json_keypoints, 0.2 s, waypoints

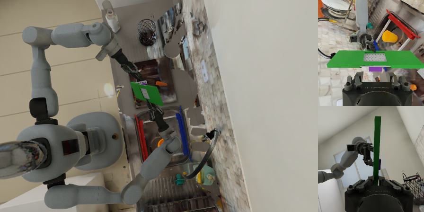R 521 168 267, -28 92 26, 87 36 -34, 12. L 495 278 331, 45 -69 -57, -47 35 -81, 58. Camera 537 16 1456, 3 9 -100, 98 -19 1
{"right": {"points": [555.0, 57.4, 236.2, 507.0, 162.4, 272.5, 534.8, 174.0, 261.5]}, "left": {"points": [440.9, 360.8, 399.3, 477.0, 292.0, 299.8, 514.0, 264.4, 363.0]}}

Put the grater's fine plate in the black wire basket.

{"right": {"points": [555.1, 57.5, 236.3, 512.1, 164.7, 270.4, 529.4, 172.0, 263.5]}, "left": {"points": [446.0, 352.8, 389.6, 482.9, 284.0, 290.4, 519.3, 256.6, 353.7]}}
